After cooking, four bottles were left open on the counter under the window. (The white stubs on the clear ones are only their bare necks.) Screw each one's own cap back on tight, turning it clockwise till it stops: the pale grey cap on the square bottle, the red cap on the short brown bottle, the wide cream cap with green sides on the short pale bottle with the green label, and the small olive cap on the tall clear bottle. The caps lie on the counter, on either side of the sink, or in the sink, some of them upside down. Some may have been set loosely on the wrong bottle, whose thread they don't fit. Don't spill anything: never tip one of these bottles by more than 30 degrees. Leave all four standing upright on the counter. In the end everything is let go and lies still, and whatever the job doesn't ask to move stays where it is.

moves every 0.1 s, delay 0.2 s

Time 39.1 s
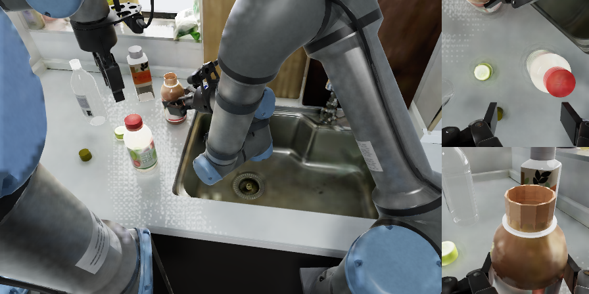C547 R459640433421535551555500584067 L439605392500600499557499418067

L509515489499495500500
L504513495
L500508500
L500504500
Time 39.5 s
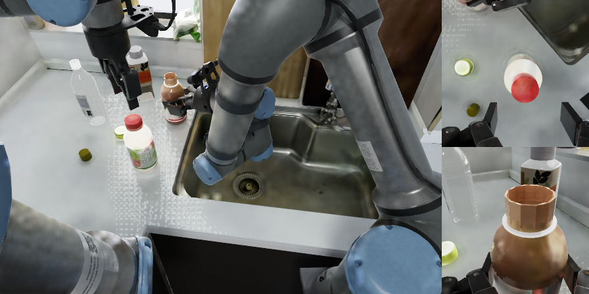C547 R459640433421535551555500584067 L444608386500600499564499423067

hold
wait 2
L500503500500500500490
L500506500500500500490
L501513501501500500490
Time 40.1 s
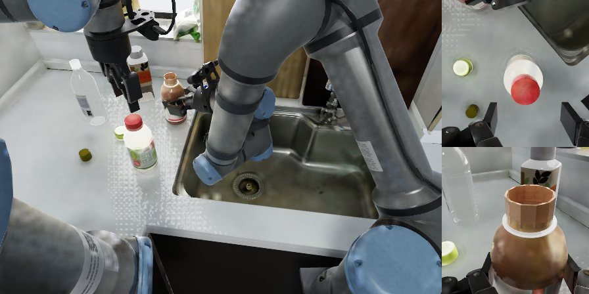C547 R459640433421535551555500584067 L444609386500600499564499423066

L501518501
L501523500
L500525500
L500524500
